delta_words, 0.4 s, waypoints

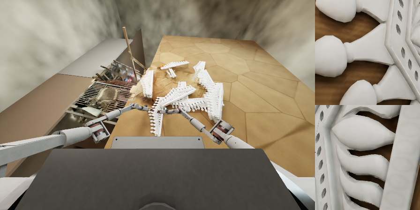R 31 927 551, -44 79 42, 89 45 10, 77. L -84 926 580, 53 79 31, 84 -44 -31, 78. Base. Camera 956, 0 81 59, 100 0 0

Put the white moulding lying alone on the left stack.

R left 4 up 8 near 16 ccw 1 close 1 L left 4 up 9 near 16 ccw 2 B500500500
